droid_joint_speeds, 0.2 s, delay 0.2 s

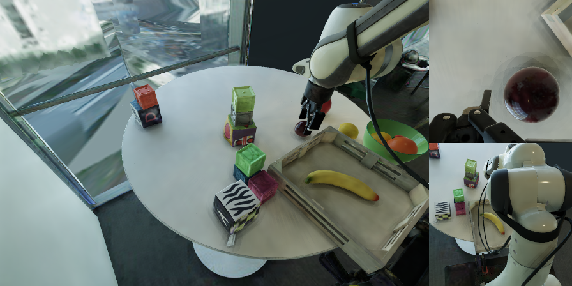R joints -2 31 -8 -115 8 145 -65, 595 -100 41, 0 1 -100, -78 63 1, 76. Camera 324 438 505, 58 -38 -72, -55 -83 -1

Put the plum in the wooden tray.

[0.00, 0.04, 0.01, 0.00, 0.01, 0.04, 0.00, 0.13]
